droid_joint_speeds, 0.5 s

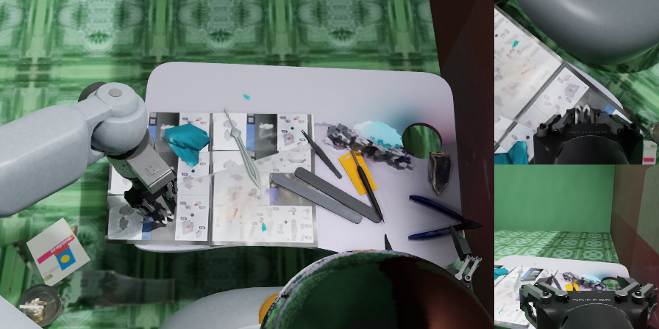R joints -131 78 34 133 9 6 -3, 296 -202 174, 95 15 -28, 15 -99 -2, 102. L joints -9 -37 74 -95 4 -10 66, 378 209 26, -17 -14 -98, -62 78 -1, 24. Camera -16 67 1170, 39 -1 -92, -1 -100 0

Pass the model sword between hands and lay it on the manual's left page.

[0.00, 0.00, 0.00, 0.00, 0.00, 0.00, 0.00, 0.00, 0.01, -0.01, 0.00, 0.02, 0.01, 0.00, -0.02, 0.63]
